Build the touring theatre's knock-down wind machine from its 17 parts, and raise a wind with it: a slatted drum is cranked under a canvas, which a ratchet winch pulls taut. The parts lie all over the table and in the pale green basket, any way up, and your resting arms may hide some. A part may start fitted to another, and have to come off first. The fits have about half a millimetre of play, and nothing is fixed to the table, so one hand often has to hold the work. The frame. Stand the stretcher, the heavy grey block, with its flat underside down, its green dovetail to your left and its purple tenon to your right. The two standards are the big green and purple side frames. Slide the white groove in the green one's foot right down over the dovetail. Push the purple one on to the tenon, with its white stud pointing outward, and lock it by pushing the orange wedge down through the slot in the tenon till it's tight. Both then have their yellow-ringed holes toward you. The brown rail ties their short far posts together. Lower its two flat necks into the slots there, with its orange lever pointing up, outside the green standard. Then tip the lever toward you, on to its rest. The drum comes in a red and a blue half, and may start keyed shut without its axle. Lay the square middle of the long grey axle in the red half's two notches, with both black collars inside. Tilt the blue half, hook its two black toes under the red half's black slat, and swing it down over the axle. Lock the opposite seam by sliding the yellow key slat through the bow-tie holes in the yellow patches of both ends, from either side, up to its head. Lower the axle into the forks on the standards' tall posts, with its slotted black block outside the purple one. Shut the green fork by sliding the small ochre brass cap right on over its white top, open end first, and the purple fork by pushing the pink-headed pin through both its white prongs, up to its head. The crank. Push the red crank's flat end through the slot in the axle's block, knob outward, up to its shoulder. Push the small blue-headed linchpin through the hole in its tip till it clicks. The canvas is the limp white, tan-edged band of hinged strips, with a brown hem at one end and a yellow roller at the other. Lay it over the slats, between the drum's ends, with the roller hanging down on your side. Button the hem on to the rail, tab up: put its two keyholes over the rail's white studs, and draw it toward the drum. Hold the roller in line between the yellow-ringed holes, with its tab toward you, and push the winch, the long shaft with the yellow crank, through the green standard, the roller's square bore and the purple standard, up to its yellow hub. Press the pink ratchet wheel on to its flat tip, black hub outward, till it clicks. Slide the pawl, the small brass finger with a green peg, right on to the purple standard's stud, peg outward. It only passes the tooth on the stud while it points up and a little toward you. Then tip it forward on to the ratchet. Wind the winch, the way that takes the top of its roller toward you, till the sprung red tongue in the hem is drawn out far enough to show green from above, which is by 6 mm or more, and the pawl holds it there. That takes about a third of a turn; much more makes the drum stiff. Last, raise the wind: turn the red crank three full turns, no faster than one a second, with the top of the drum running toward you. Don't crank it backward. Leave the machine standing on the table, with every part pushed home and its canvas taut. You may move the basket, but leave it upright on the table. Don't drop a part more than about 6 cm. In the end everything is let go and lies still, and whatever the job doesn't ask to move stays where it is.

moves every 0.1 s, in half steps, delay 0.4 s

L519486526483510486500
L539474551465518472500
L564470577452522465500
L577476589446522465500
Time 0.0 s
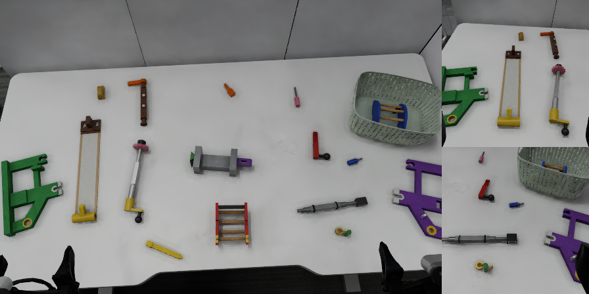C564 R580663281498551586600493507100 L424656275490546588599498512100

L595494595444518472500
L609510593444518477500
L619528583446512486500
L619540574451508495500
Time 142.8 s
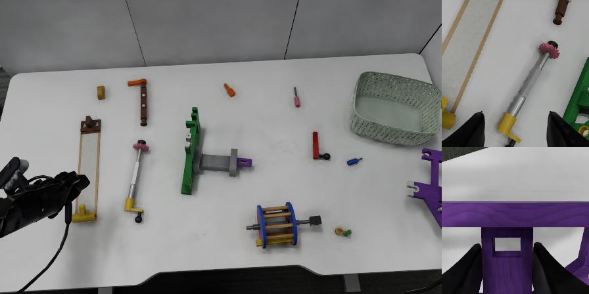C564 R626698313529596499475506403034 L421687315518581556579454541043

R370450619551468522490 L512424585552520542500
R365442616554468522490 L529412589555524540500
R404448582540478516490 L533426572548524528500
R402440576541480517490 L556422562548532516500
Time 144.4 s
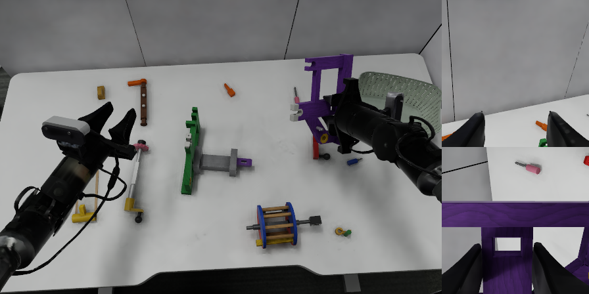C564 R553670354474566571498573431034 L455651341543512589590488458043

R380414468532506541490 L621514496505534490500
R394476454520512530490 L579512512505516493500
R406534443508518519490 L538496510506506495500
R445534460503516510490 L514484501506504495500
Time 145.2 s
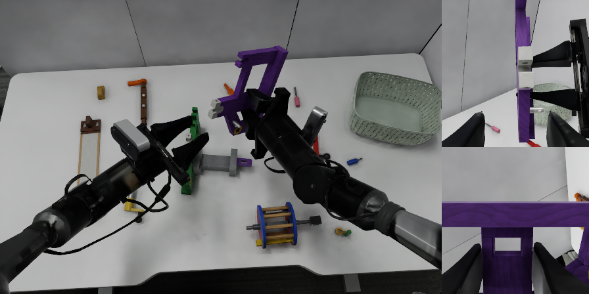C564 R511655346458530586472586457034 L489650331579501562561484422043

R498472501507504505490 L503492497
R498476501505502503490 L503496497
R498478501
R497482500
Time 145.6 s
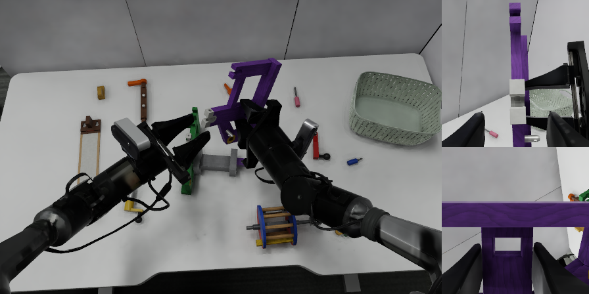C564 R510657345460529587470585457034 L490649331579499561560485421043

R497486500
R499492498
R500496500
hold
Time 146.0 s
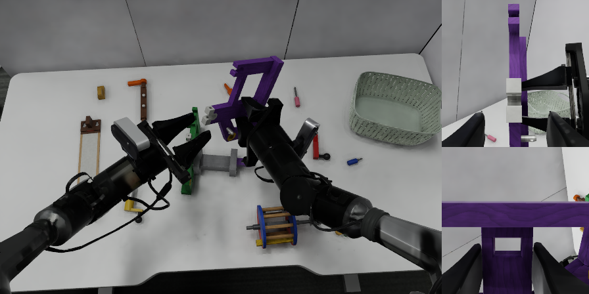C564 R510655345461527588469586459034 L490648331580497560559485421043

hold
hold
hold
L519502516498500501483
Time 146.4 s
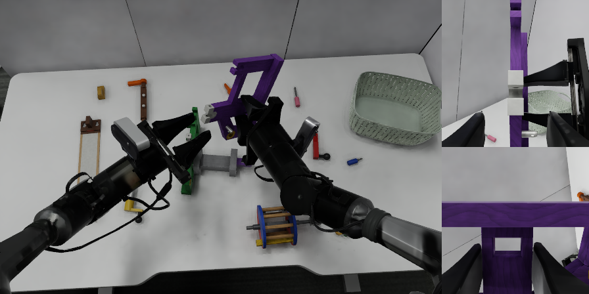C564 R510654345460527588468586460034 L490648331580497560559485421043

L533502527498500501483
L528502526498498501493
L523502527
L522502526
L519502526
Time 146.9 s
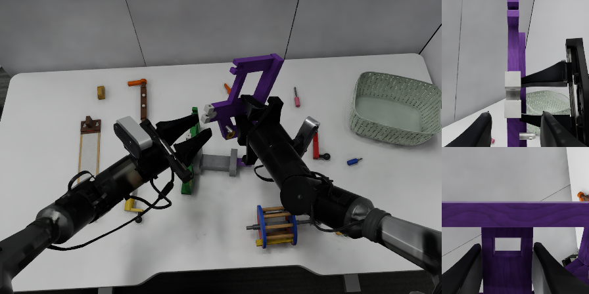C564 R510654345460527588468586460034 L492648332581497559558485420030

L517502523
L514502520
L512500516
L507502515
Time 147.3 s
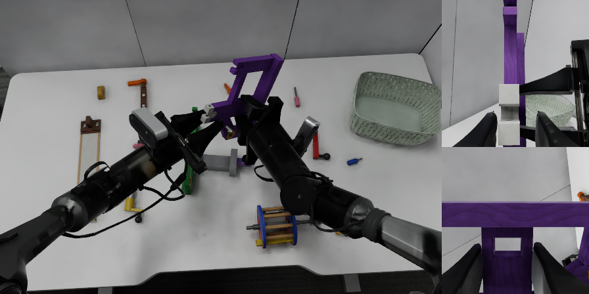C564 R510654345460527588468586460034 L497648335581497559558485420026

L507502515
L507502515
L505502512
L501502510
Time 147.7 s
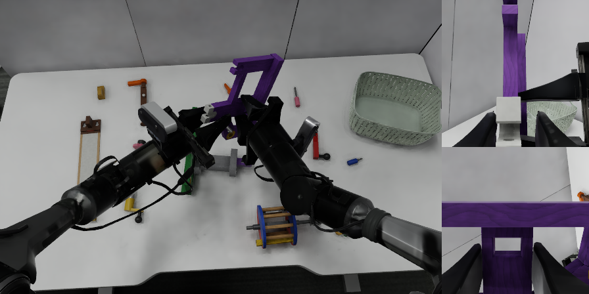C564 R510654345460527588468586460034 L501648338581498559558485420026

L498502507
L497502505
L497502505
L497502505
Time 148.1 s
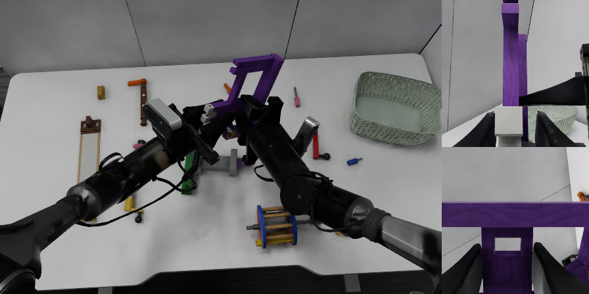C564 R510654345460527588468586460034 L502648339581498559558485420026

L495500504
L497500503500498500474
L498500501500500500474
L498498501502500499489
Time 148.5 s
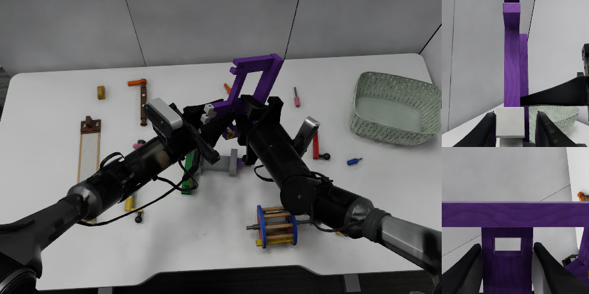C564 R510654345460527588468586460034 L502648339580498560559485420026

L500500500502500499489
L500500500500500500489
L497498500
L496498498
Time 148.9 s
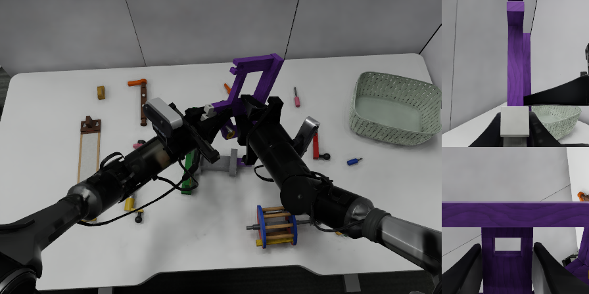C564 R510654345460527588468586460034 L502648340580498560559485421012

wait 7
R500500500500500500514
R500500500500500500512
R500500500500500500509
R500504500 L500494500
R500504500 L500494500
R500504500 L500496500
R510498478 L500496500
R518492456 L500496500
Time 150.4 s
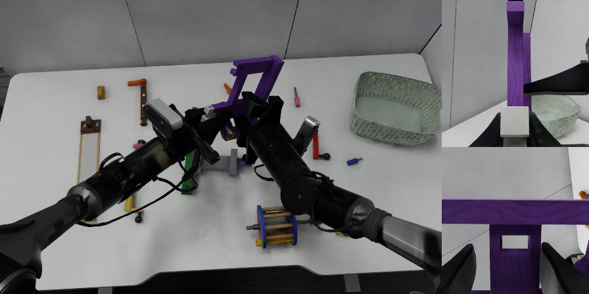C564 R510654345460526588468586460045 L502649339580499560559485421012

R527490440
R533492434
R554532467493494474540
R572572501485486449540
R585600514481476435540 L526528528484494509490
R587610507478466432521 L553558552466488522490
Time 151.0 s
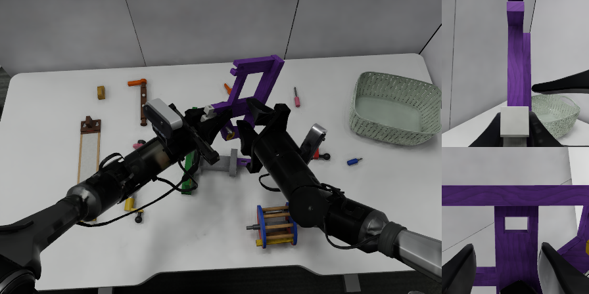C564 R512650338459525588467586460045 L502648339580499560559485421012

R587606488479458436508 L569578562454482529490
R586600474482450442500 L570586556448478532490
R578594459484444451500 L563586543448476532490
R572588449485440458500 L558584534449472530490
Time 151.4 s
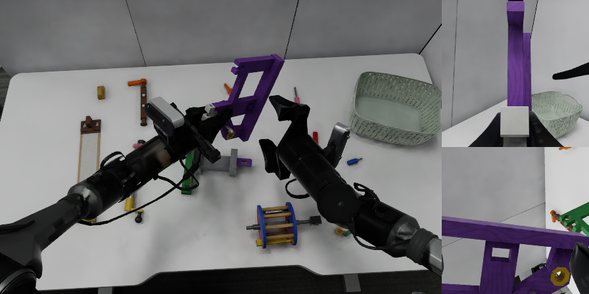C564 R524658338461539583491588454096 L503650342579503561561484422012

R558580439489438472500 L553588518452470530490
R550574433490438479500 L546594505453468535490
R541560428499438490500 L539604490452466536490
R533546424501440502500 L533610477453464538490
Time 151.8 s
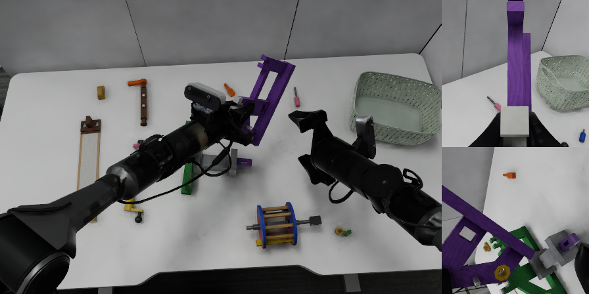C564 R540673335457560568531580449099 L514663350568534565573476436012

R525526425511442509500 L524608461455460539490
R517506428518446518500 L518606447457458542490
R505502448514464517500 L504590441464460538490
R494502468508480512500 L493576440470464536490
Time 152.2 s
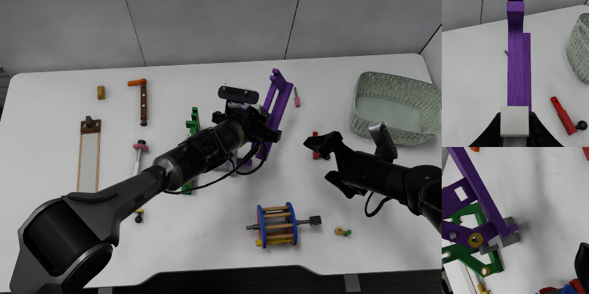C564 R551683325444566550556575464099 L522681351543566562589479460012

R490506482499492508500 L475548461482476526490
R492506488495496507500 L460522484492486515490
R492508488494498508500 L469506498498494507490
R492508488494498508500 L479502500
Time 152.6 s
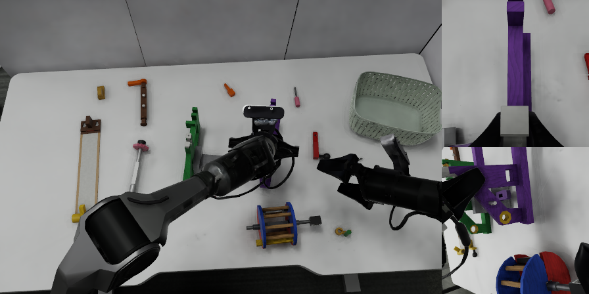C564 R554682317430558542558580484099 L524696341514584552599493484012

R492506491495498504500 L486502502
R496502495 L489502502
L489502502
L491502502
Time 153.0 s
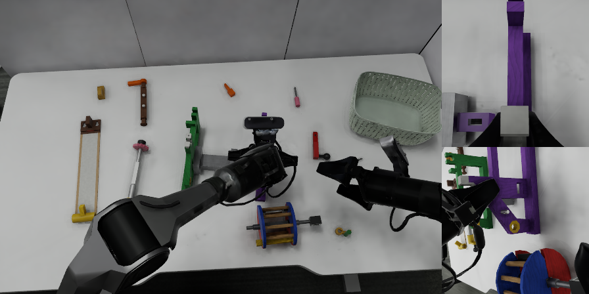C564 R554683317429557541557581485099 L521699338507587549599497490012

L491502502
L494502502
L494502502
L496502501
